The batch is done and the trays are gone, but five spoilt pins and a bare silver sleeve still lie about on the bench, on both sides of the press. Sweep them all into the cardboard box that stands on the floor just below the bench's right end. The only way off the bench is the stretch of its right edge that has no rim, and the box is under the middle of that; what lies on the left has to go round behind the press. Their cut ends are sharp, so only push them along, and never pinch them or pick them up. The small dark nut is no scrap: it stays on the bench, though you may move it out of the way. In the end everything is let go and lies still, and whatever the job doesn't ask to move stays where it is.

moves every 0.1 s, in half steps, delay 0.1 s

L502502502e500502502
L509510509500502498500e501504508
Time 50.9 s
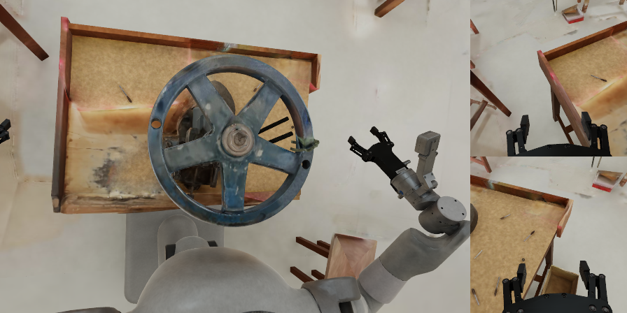C574 R636665271471558576594500535071e631667156 L423663278532558575592501460071e418663162

L518522518498506496500e500510518
L527532525497510494500e502514528
L540538533497514494500e502516534
L551546538495516495500e503518542
L562552543495518495500e504518548
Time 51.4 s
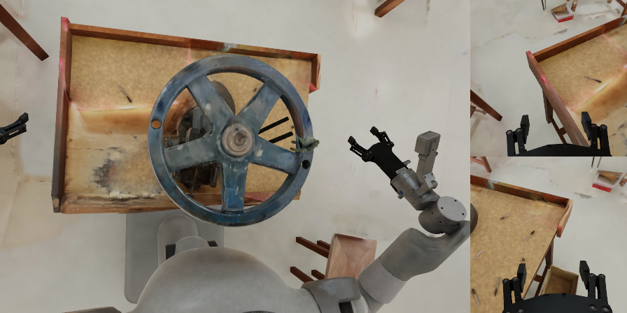C574 R636665271471558576594500535071e631667156 L430671284540559571588497453071e418665168

L570556544496520497500e505518554
L578558543494524499500e505516558
L586558542492526501500e504512564
L588558539493528505500e504508566
L587558533493530507500e504504564
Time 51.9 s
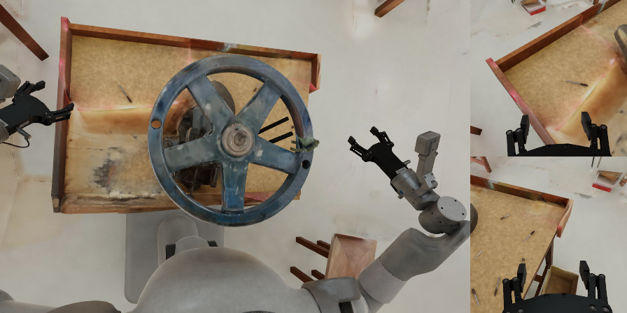C574 R636665271471558576594500535071e631667156 L449686294553563557577494436071e419669182

L582556528493528509500e506500562
L577554520496528513500e505498558
L570552515496528513500e505494556
L558548511494524515500e505492552
L545542508496522515500e504490548
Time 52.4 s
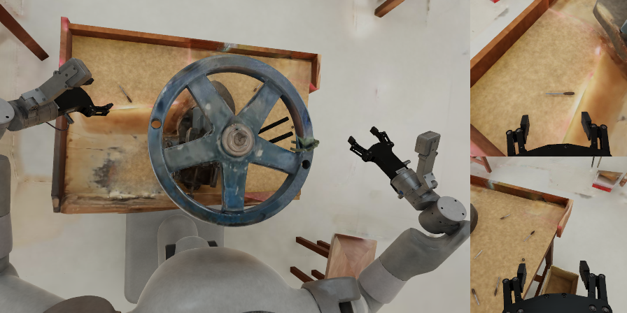C574 R636665271471558576594500535071e631667156 L468701300558572539559497419071e420668197

L539534505498520512500e505490540
L527530505498516512500e504490534
L519522504497512510500e503492526
L510512501499506506500e502494516
L506502501e501498506
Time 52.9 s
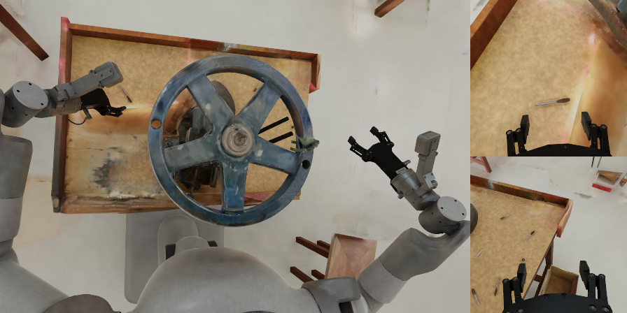C574 R636665271471558576594500535071e631667156 L475710301554579529547500412071e421666205

hold
hold
hold
hold
R500500500500500500460 L502502502500500500460
R500500500500500500460 L504504503500502498460
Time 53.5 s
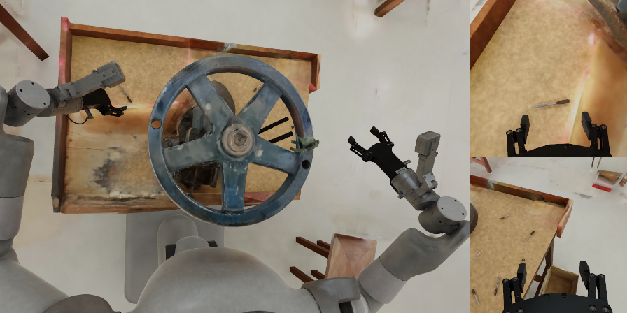C574 R636665271471558576594500535064e631666156 L476710301554579529547500412064e421666206

R500500500500500500463 L505506505500502498463
R500500500500500500481e512476480 L507506505500500500481e489484507
R500500500500500500492e515472478 L506504503500500500492e487482508
R503508496 L498506502
L503506506
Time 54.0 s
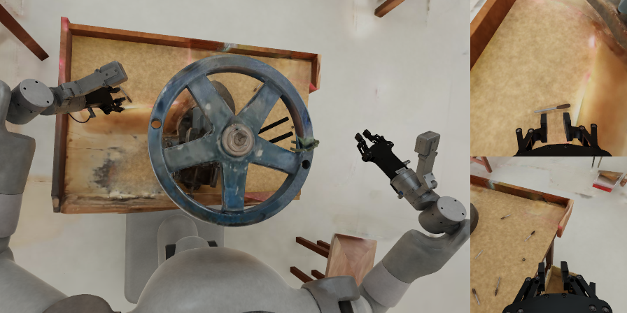C574 R636665271471559576593500536021e633664154 L477711302555579528546500411021e420664207

L505506505
Re510476483 L507504505e495490509
Re512474482 L507504505e493488509
R502506498 L499504504
L498506502
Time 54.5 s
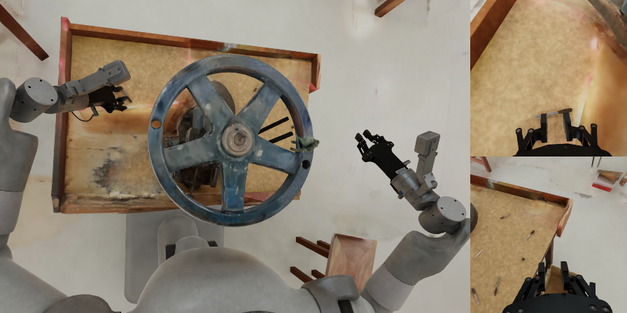C574 R636665271472559576594500535021e634661152 L479712303555579528546500411021e420663209

L498508500
L500508500
Re507484489 L500510498
Re507484489 L502512498e496492502
L502512498e494492503
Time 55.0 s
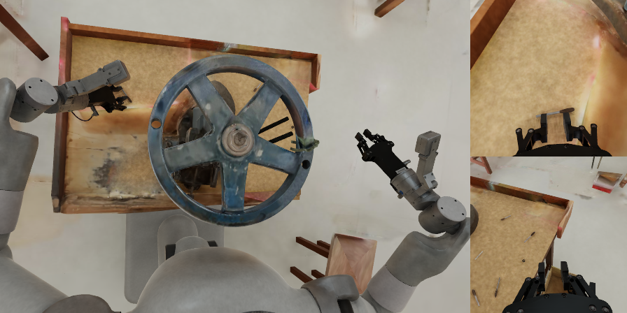C574 R636664271471558576593500535021e634660151 L479714303555579528546500411021e420663209

L496510501
L496508502
L498508500
L500508500
Re505486491 L502510500
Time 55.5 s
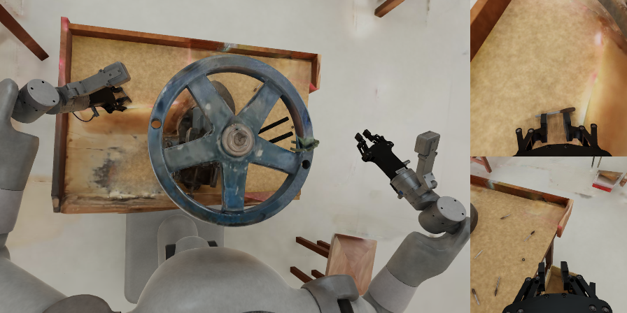C574 R636665271471558576593500535021e635659151 L478716303554579529546500411021e419662209

Re507484491 L502512498
L500512498
L500500500
L500500500500500500500
hold
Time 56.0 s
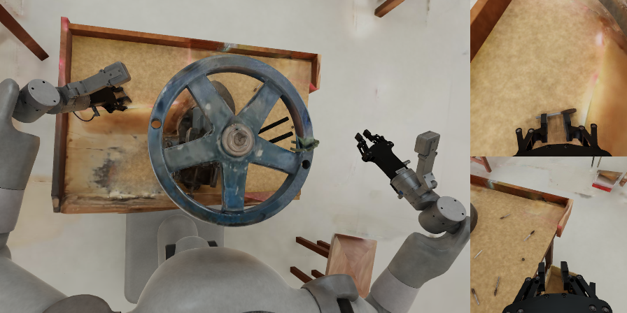C574 R636665271472558576594500535021e635658150 L479716304555579529546500411021e420663209

hold
hold
L500504500
L500504500
hold
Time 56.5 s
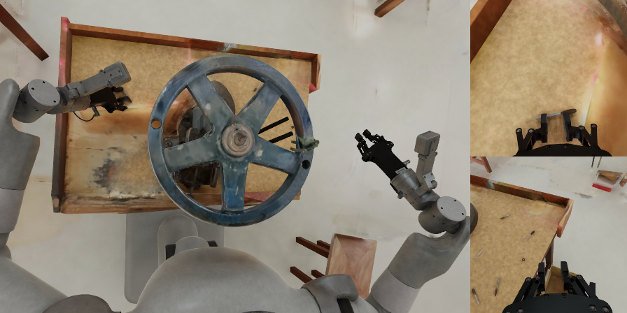C574 R636665271471558576593500535021e636657149 L479716304555578529546501411021e420663209

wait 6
L498500496
L497496494498500502500
L508496501
L521496509
L530496512500502498500
L528496515
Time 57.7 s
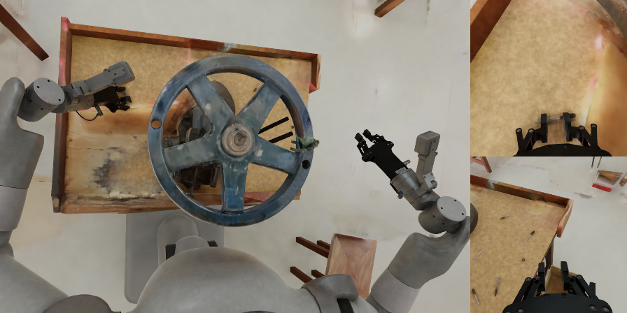C574 R636665271471558576594500535021e636657149 L481716304554579528546500411021e421663211

L526496515
L528496513
L528498515502502498500
L526498515
L526496513
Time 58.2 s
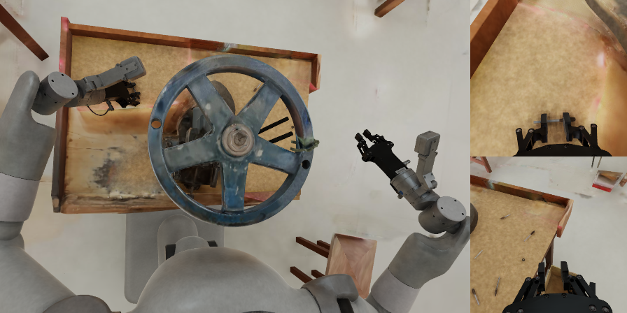C574 R636665271471558576594500535021e636657149 L487716308555578528545500411021e425665215

L528496513
L528496515502502498500
L528498515
L528496515
L528496513
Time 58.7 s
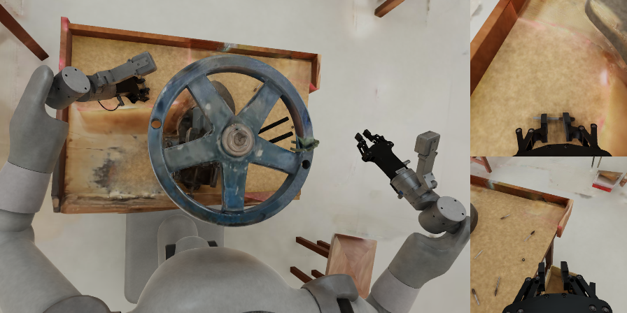C574 R636665271471558576594500535021e636657149 L494716311556578528544500410021e429666219

L528498513500500498500
L526498513
L526496513502502498500
L526496513
L528498513502504498500
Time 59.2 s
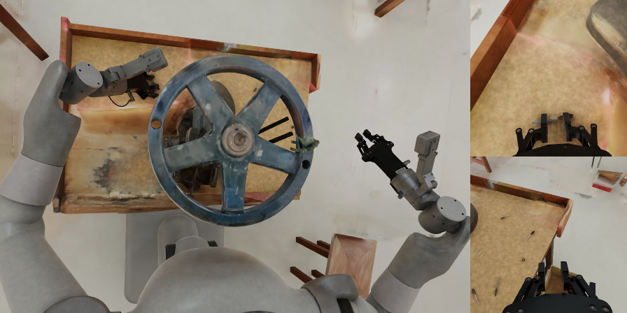C574 R636665271471558576594500535021e636657149 L501716314557577528544500410021e433667222

L528498513
L528498513500504498500
L530498512
L530498512500504500500
L526496511
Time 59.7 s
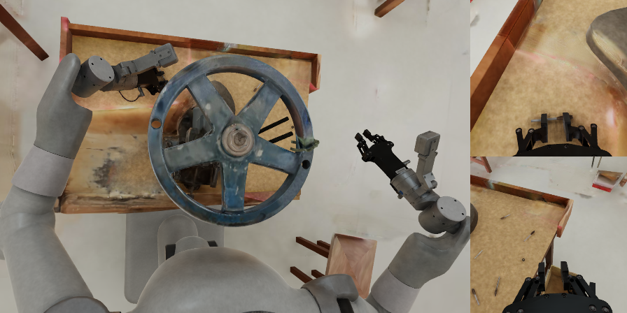C574 R636665271471558576594500535021e636657149 L508716317559576527542500409021e438667227

L525498509500504500500
L528498511
L530498510500504500500
L530498510500506500500
L528498511
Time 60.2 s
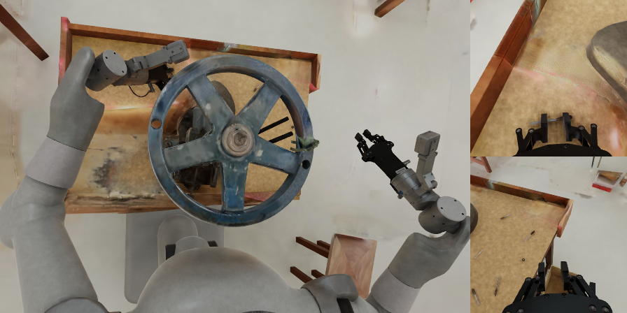C574 R636665271471558576594500535021e636657149 L514716320560576525539500408020e443666231

L528498511
L528498511500506500500
L527498509500510500500
L527498509500510500500
L529498508500510500500
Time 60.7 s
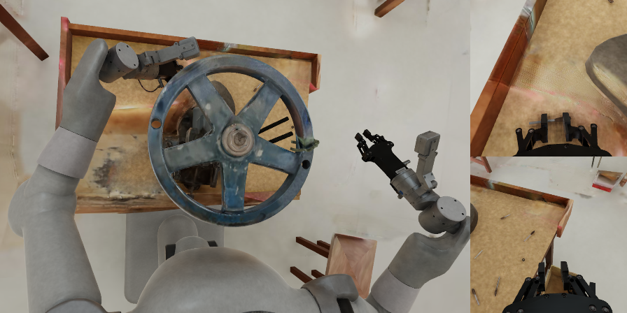C574 R636665271471558576594500535021e636657149 L521716323561576522534500406020e449664236

L529498508500510500500
L527498509500510500500
L527498507500510500500
L529498506500510500500
L529498506500510500500
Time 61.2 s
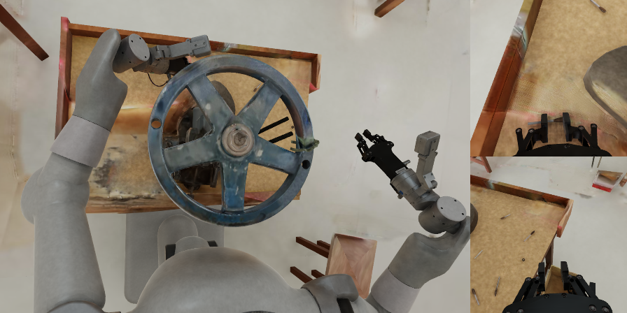C574 R636665271471558576594500535021e636657149 L528716325563575517526500403020e456660241

L529498504500512500500
L529498504500512502500
L529498504500510502500
L529498504500510500500
L527498505500510500500e535466522
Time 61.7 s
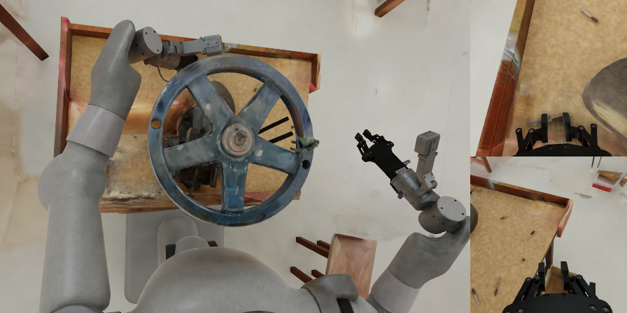C574 R636665271471558576594500535021e636657149 L536716326565575511516500401020e465655246

L529498502500510500500e537464522
L525498505500510502500
L516498502
L494478499
L473458497
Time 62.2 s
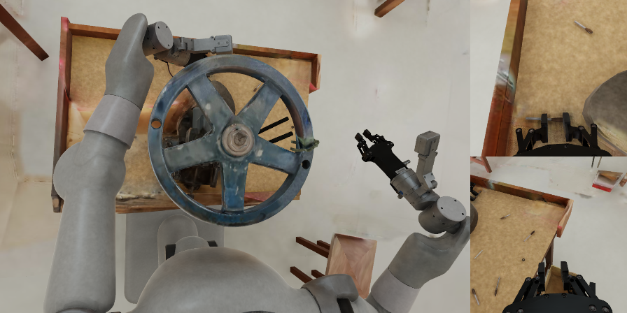C574 R636665271471558576594500535021e636657149 L541715326565575506509500400020e472649249

L448434490
L433418484
L423414483
L427414483e408468487
L427412483e414456487
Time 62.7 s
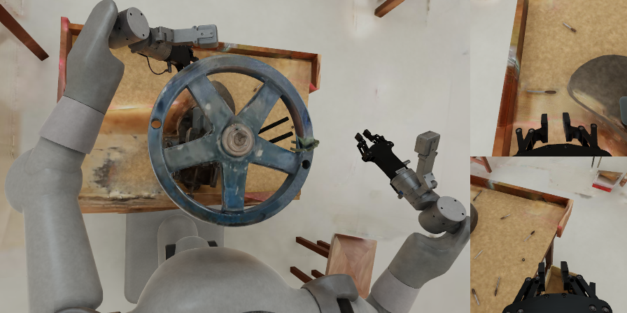C574 R636665271471558576594500535021e636657149 L527697322566575505509499400020e453649247

L420412486
L423410483
L425410483
L457444493e460462489
L488478502e484476498
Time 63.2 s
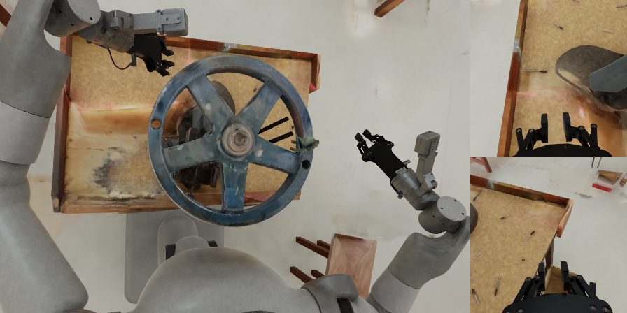C574 R636665271471558576594500535021e636657149 L509677318566575505509499400020e436640243

hold
L498496500
L498496500
L498494500
L500496500
hold
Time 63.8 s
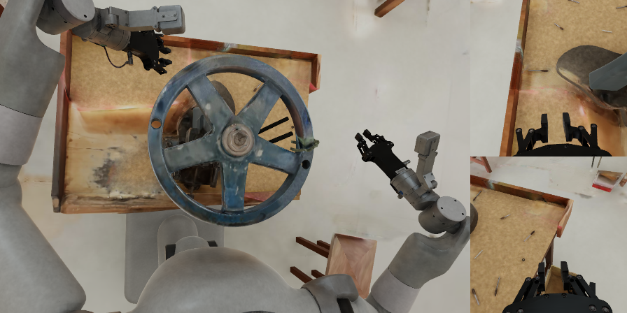C574 R636665271471558576594500535021e636657150 L508676318565575506509500400020e434637243

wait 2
R498502502e500500502
R489506507500496502500e503502508
R472510516500490502500e504506516
R459510525502486504500e507510525
R447512531502482504500e508512531
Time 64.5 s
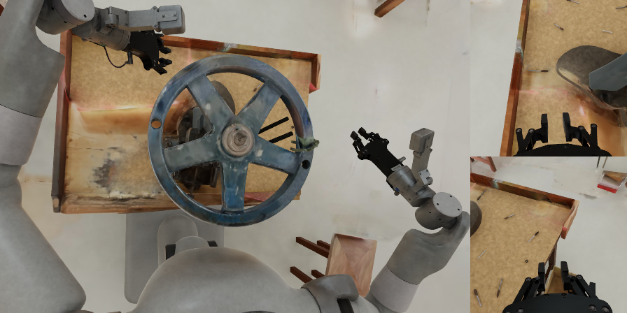C574 R633667273467558575592501540021e636658152 L508676318565575506509500400020e434637243

R436516534502478504500e509512539
R426516538502474504500e512512545
R418518539502472504500e512510551
R412518537504470501500e513508555
R406520534502468500500e513504557
